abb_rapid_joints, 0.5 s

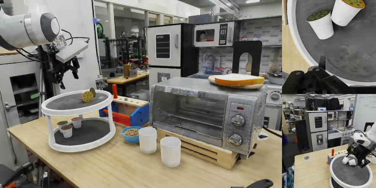R joints 32 3 -2 -143 -10 168 -55, 489 281 263, 34 14 -93, -94 -1 -34, 78. Camera -31 -427 433, 81 52 -28, 53 -85 -5
MoveAbsJ [31.9,2.7,-2.4,-142.8,-9.6,167.8,-55.1], vmax, fine, tool0;
g_MoveTo 78.3;

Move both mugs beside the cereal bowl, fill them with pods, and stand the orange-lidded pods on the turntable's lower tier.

MoveAbsJ [31.1,0.3,-0.7,-145.6,36.4,172.0,-92.0], vmax, fine, tool0;
g_MoveTo 77.9;
